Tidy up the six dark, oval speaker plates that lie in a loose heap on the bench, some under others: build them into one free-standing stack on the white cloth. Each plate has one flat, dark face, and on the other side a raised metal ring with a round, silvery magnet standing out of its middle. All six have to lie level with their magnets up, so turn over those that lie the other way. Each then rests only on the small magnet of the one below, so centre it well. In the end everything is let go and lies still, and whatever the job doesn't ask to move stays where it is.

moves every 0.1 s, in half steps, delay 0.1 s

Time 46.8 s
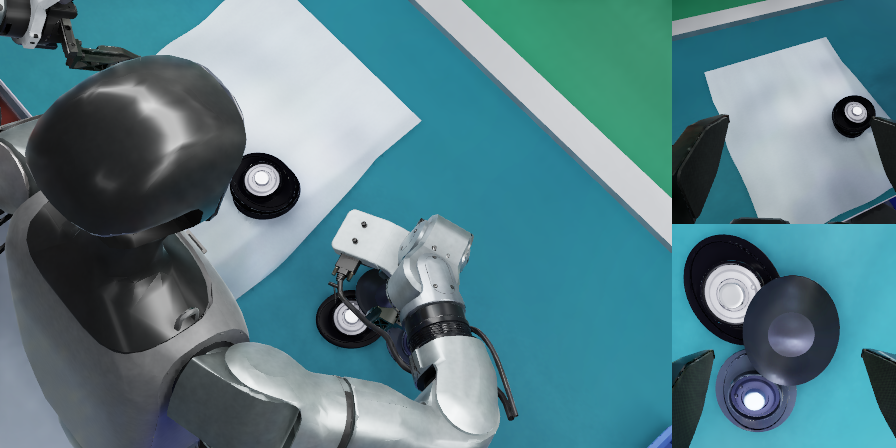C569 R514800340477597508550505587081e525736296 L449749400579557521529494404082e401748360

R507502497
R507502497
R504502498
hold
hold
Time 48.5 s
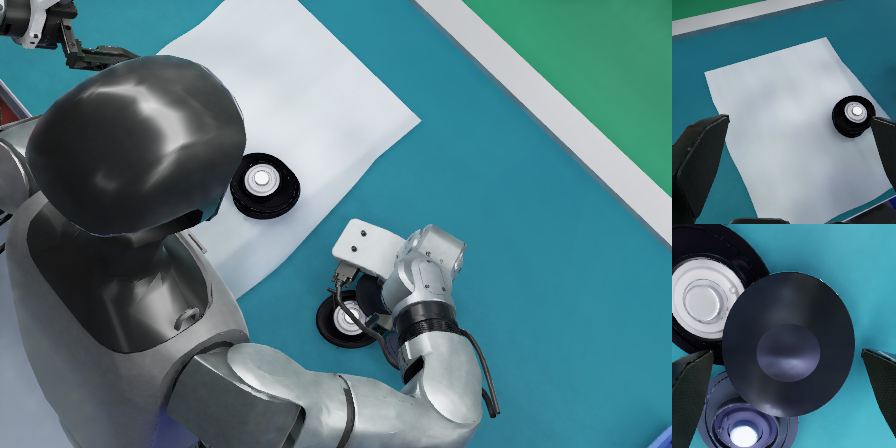C569 R515809340480598506553505585081e522741299 L449749400579557521529494404082e401748360

R493502500
R496502499
R496502499
R494502501
R497500501
R499500502500500500469
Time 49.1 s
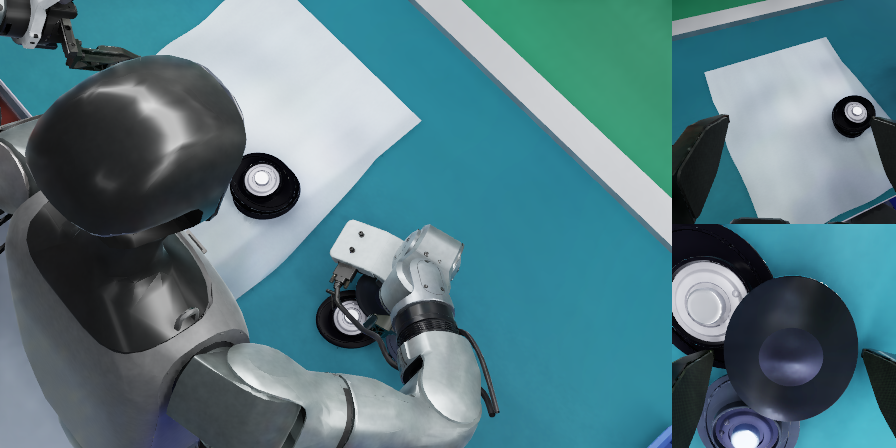C569 R514809340480598506552505585081e522741299 L449749400579557521529494404082e401748360

R500500500500500500469
R500500500500500500481
R500500500500500500483
R500500500500500500483
R500500500500500500483
R498480503502502504490
R497460505507502507490
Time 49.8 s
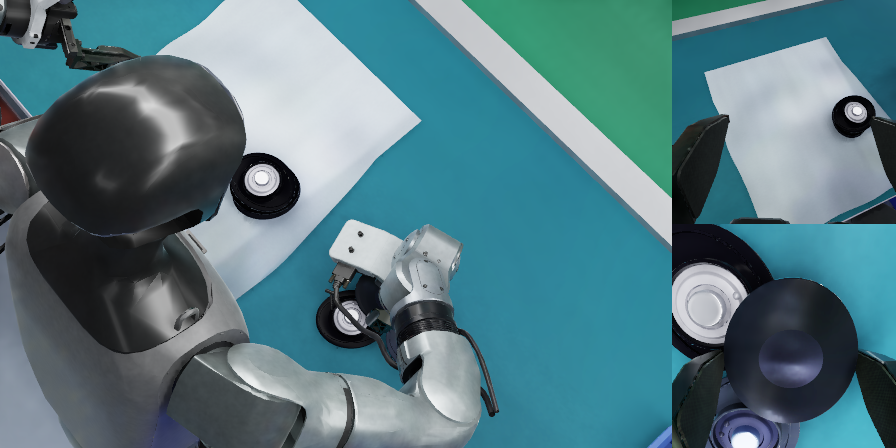C569 R514809340480598506552505585068e522741299 L449749400579557521529494404082e401748360

R488450514515506517490
R482450522520508524490
R477454526524510529490
R479456524524510529490
R485468519517506521490
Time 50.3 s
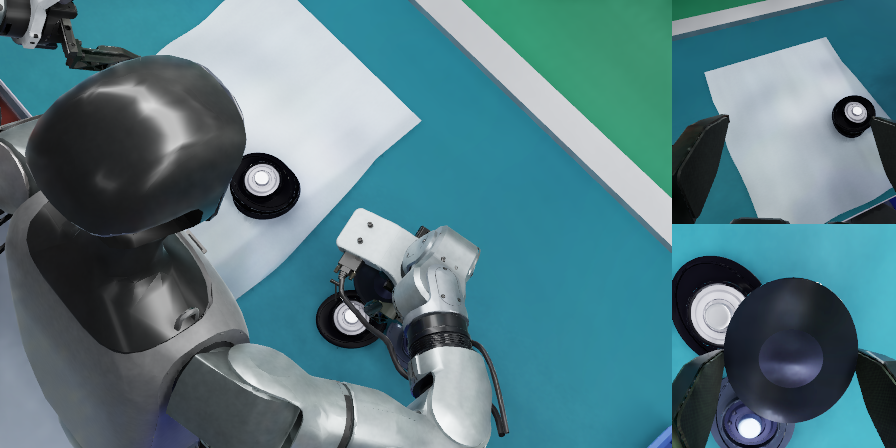C569 R512802342469594517556503583068e523739295 L449749400579557521529494404082e401748360

R490478515511504512490
R494490508504502505490
R498494503
R498494503
R497494505
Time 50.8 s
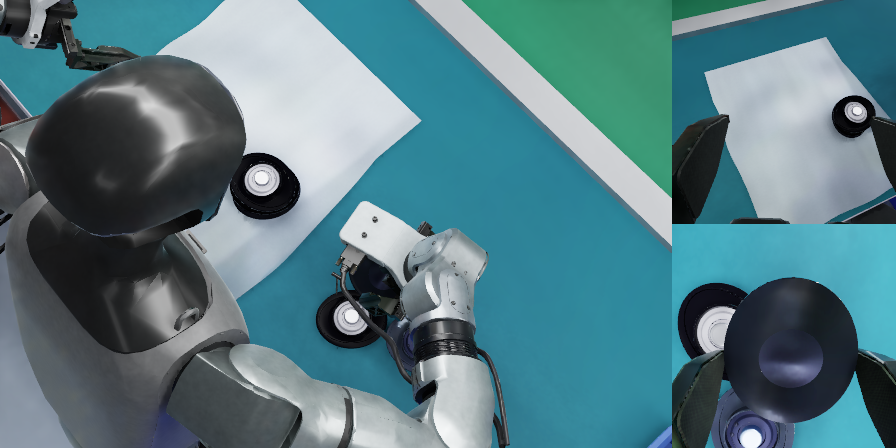C569 R511799344464591522558503582068e523739293 L449749400579557521529494404082e401748360

R498496503
hold
hold
hold
hold
R499488502505500506490 L507506493496504495473
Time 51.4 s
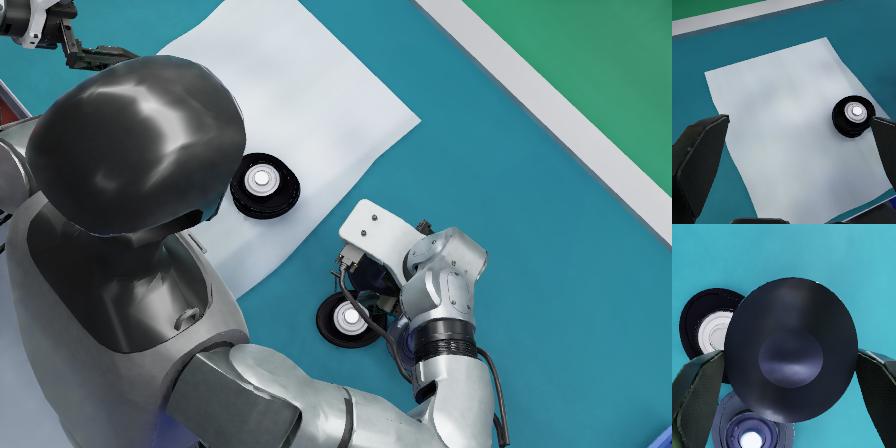C569 R510798344463590523558503582068e523739293 L449749400579557521529494404082e402749360

R498476503509502511490 L517510485492508490473
R495468504513502516490 L524516480489512485484
R493466503515502517490 L526516477489514485500
R494476501511502512490 L519512484491510489500e495500482
R493476503511502512490 L520510482494510488500e491496482
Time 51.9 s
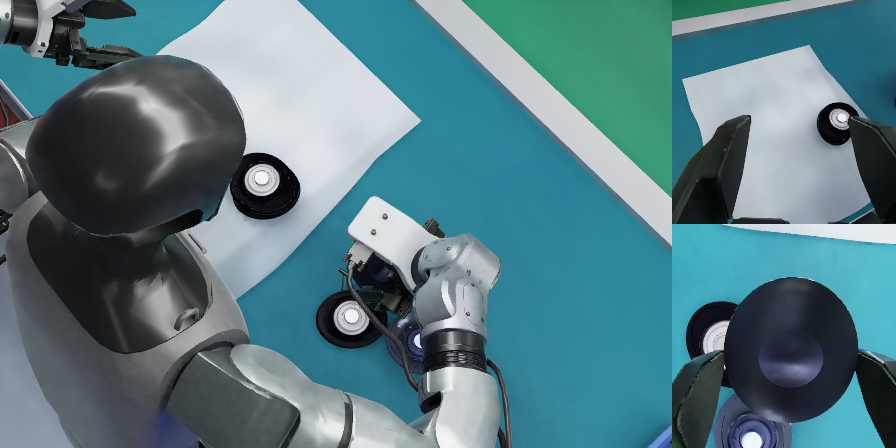C569 R510794345457585530560502580068e524738290 L453752398585552514523487404056e403751358

R492476504511502515490 L522510479490512486500
R495472504513502516490 L529512476491514482500
R495470504514502519490 L528514478490512483500
R500480500508502513490 L519510484492508487500e495498487
R500482500508504513490 L520510482491510489500e491494489
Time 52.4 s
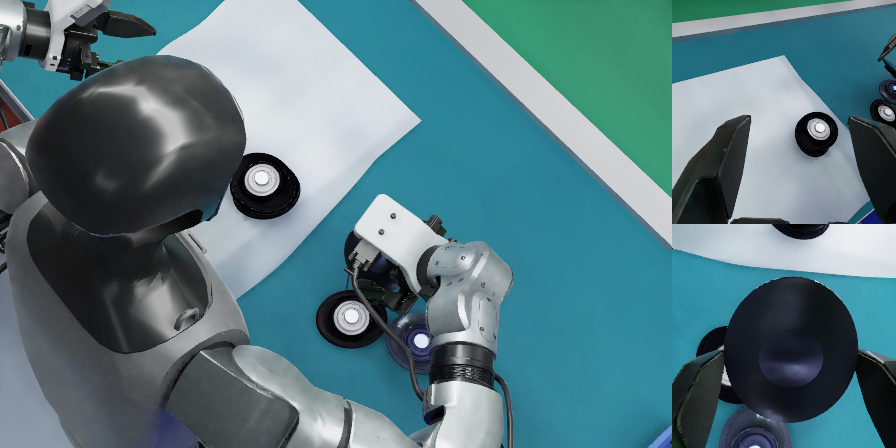C569 R508788346449577538560501580068e523737287 L457754394590544505515479403056e403752354

R500482500510504514490 L522510479490512486500
R500478500510506517490 L529510476490514483500
R502476501512506518490 L526514477488512482500
R503484499509504511490 L520508482492510487500
R502486501509504511490 L520510482492510487500e498500492
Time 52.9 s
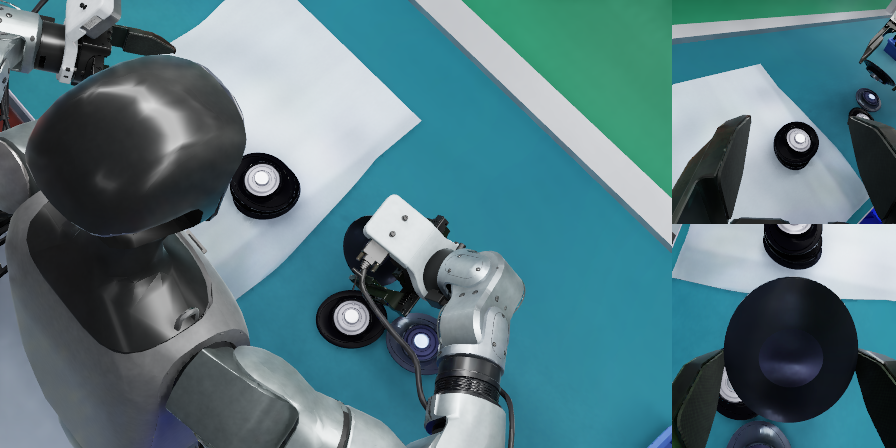C569 R507784347442569544562501579068e523737285 L460757391593536496507472404056e404753352

R502486501510504514490 L521510480492512487500e497498493
R502482501512504518490 L524512475490514483500
R500480500514506519490 L527512475491514482500
R499486502510504514490 L521508480492510487500
R499486502508504513490 L520510482494510488500
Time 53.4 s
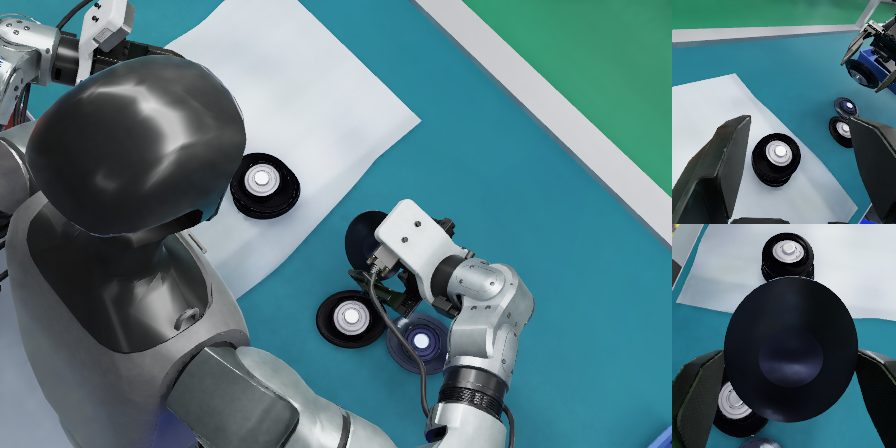C569 R506780348437559551563501577068e522738283 L465759387596526487497466406056e404754350

R501488503510504514490 L521510480492510487500
R499484502512504518490 L524512475490512483500e504504498
R499484502514504519490 L525514474490514483500e503502499
R500488500510504514490 L518506481492510487500
R499490502510504514490 L520506482490510486500
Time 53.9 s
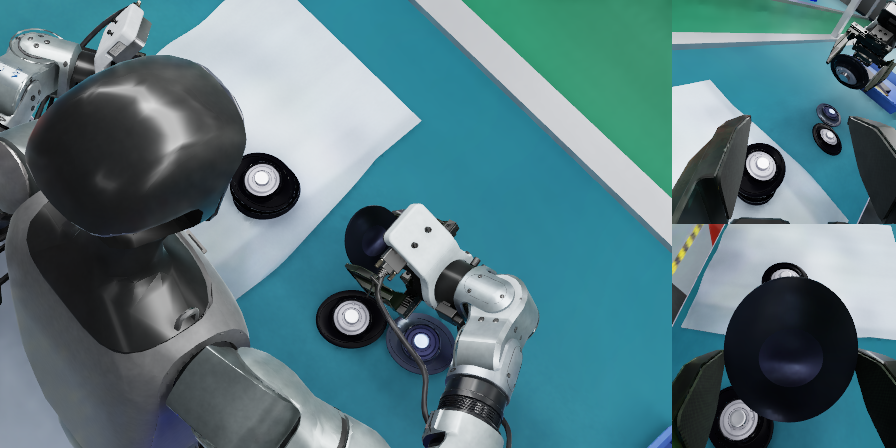C569 R506777348433548556565502576068e521740282 L468762383596516479487461409056e406755350

R499492502510504514490 L522506479490510483500
R499490502512504518490 L525510474489512480500
R499490502514506519490 L525512474490514483500e509506504
R500492500510504514490 L518508481494510488500e499498509
R500494500510504514490 L518506481492510487500
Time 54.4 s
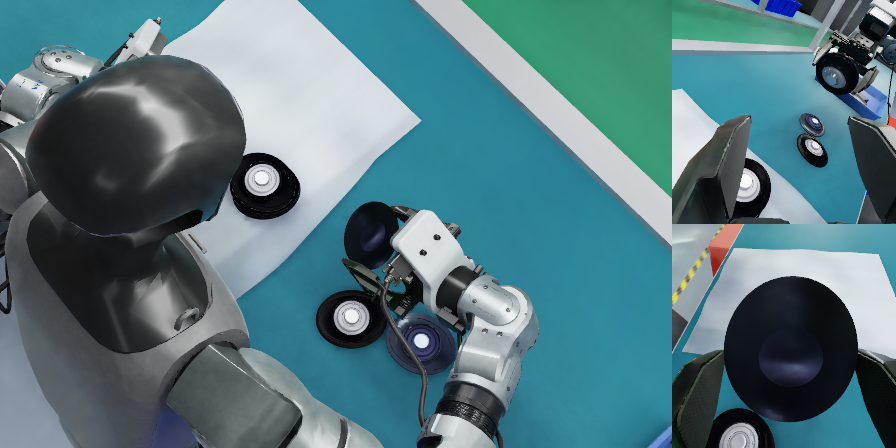C569 R504774349429535562566503575068e519742282 L473765379596504471476456413056e409757350

R500494500510504514490 L522504479490510483500
R497494501512504518490 L524508475488512482500
R498494499512504518490 L525510474489514480500
R500496500510504514490 L516508480492510487500e505502511
R501498498508504513490 L516508480492510487500e504500512
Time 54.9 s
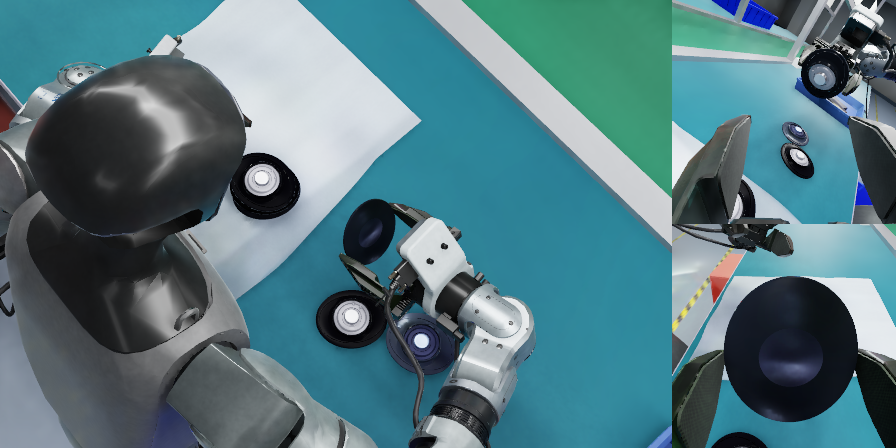C569 R504772350428522565567504574068e517745283 L477768376593493465466453419056e412759351

R498500499509504516490 L522504479491512484500
R498500499512504518490 L527508475486512481500
R498500499514506519490 L525508474488512479500
R501500498508504513490 L516506480492510487500
R475480512512504521490e493506495 L534480465488514482500e512504511
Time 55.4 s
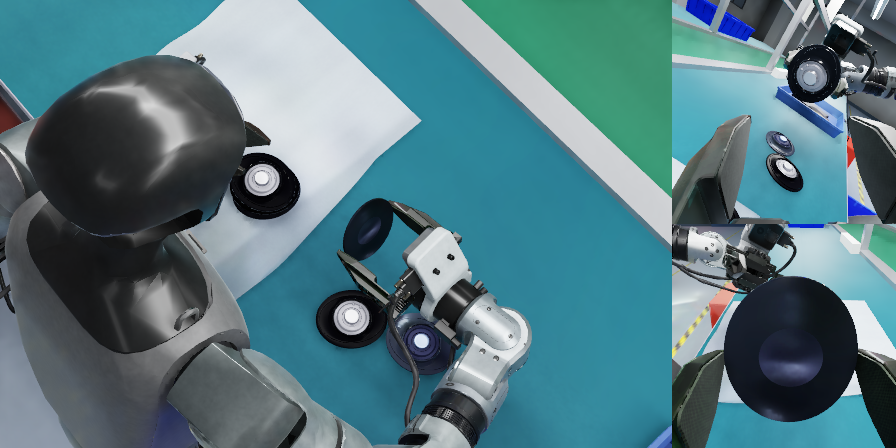C569 R503770351428509568569505572068e514748284 L481770372590481460456451425056e415761353

R449458525518506527490e487510491 L554454447484520474500e519508511
R432448531525506534490 L563440441478524465500
R436450529527504535490 L559440443477524462500
R461470517517502524490 L535462463484518477500
R481486506508500513490 L514482480491510489500
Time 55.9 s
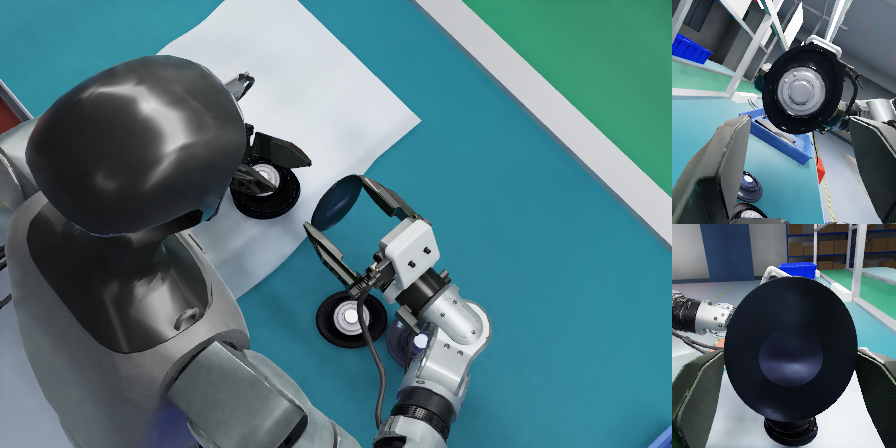C569 R494762356431485571571508570068e511751284 L490763364579461452439453437056e421763355

R491498499 L502490489496504495500
R491502499 L502490494497502493500
R491502499 L502490494499502494500
R492502497 L502490494499504494500
R494502498 L503492495
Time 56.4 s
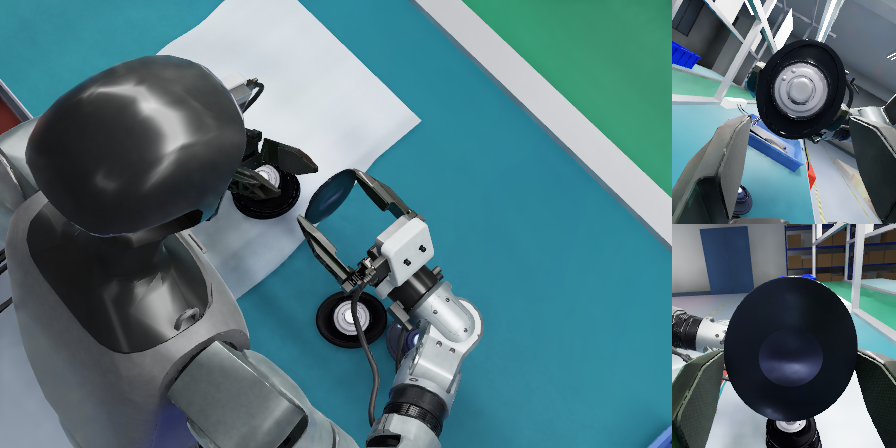C569 R493760357432482571571509570068e510752284 L491762362577458452436453439056e423764354

R496500499 L502494497
hold
hold
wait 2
L513488492
L527478482498502499500
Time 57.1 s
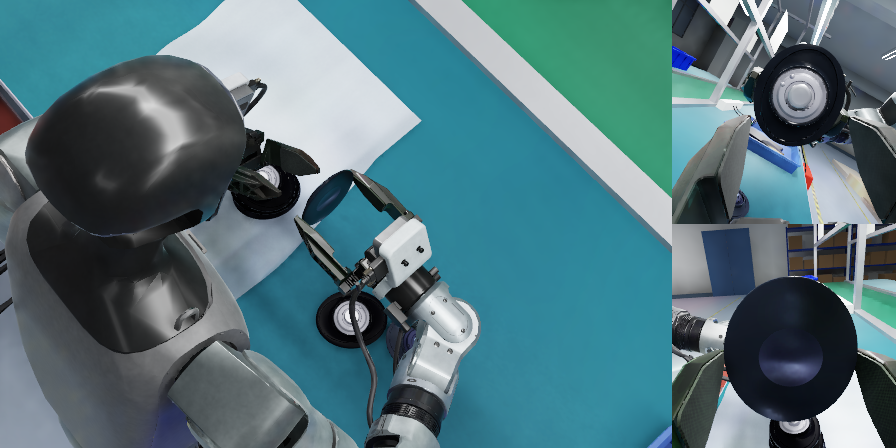C569 R492760356432481571571509570068e509752284 L492761362576457451435454440056e423764355

L526480484
L517490490
L509498494
L508498496e495496511
L508498496e494496513
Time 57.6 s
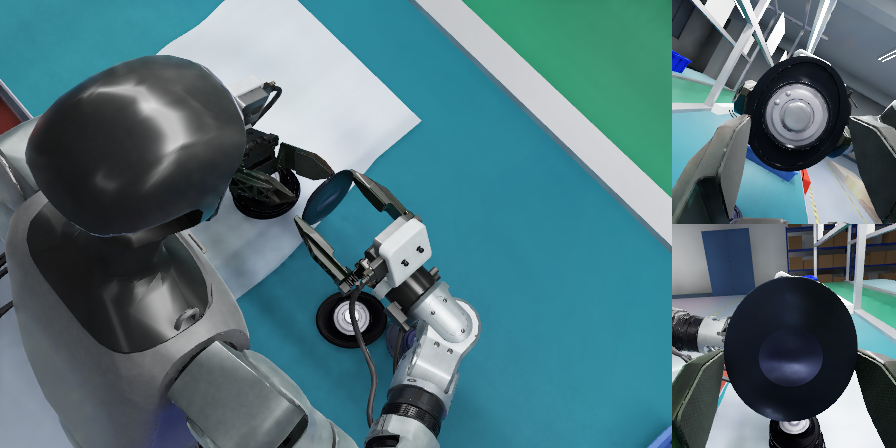C569 R492760357432481571571509570068e509752284 L495758359575456450434454441056e424764354

L506498495
L508498496
L507498497
L507498497
L506500495
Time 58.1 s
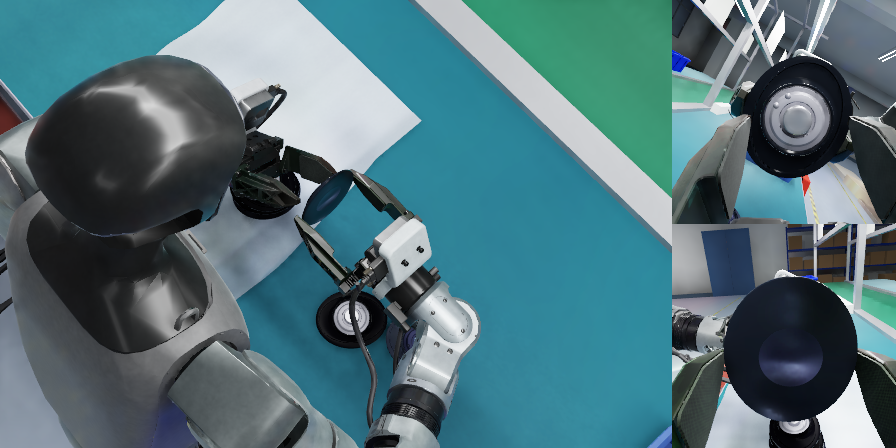C569 R492760357432481571571509570068e509752284 L497757358575456450434454442056e424764355

L506502495
L507502493
L505502496
L504502498e497498508
Le496498509
